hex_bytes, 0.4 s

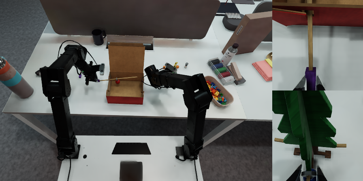R 222 811 607, 56 61 56, 71 0 -70, 18. L -222 804 589, 39 92 -1, -1 -1 -100, 11. Camera 871, 2 84 54, 100 -3 0

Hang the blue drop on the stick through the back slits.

7878066DB800800800DE67D67FE8487FF912802FFF
